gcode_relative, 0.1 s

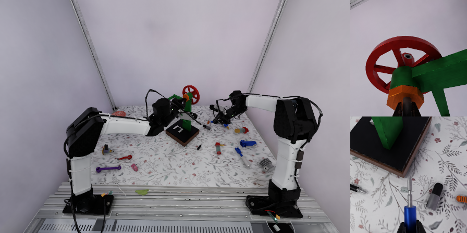R 430 -232 123, 18 64 -75, 96 -29 -2, 11. L 410 -29 297, 84 -54 6, 24 27 -93, 9. Camera -176 4 666, 77 2 -64, 1 -100 -2

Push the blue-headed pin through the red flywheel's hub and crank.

T1 G91 G1 X0.7 Y6.2 Z9.8 A2.2 B0.5 C-1.2 S0.0
T2 G91 G1 X0.0 Y0.0 Z0.0 A0.0 B0.0 C0.0 S0.0
